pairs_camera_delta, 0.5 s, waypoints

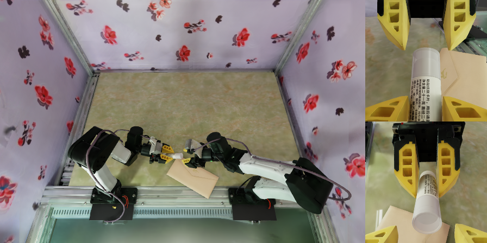R 12 150 876, -86 12 49, 17 -85 50, 43. L -53 154 908, 97 22 4, -18 85 -49, 24. Camera 937, -1 -50 -86

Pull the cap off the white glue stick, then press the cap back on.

R: position x=-25 y=+1 z=+13 rotation rx=+0.4 ry=+0.1 rz=+1.0 grip=-1 | L: position x=+0 y=-1 z=+0 rotation rx=+0.2 ry=+0.0 rz=-0.1 grip=-24
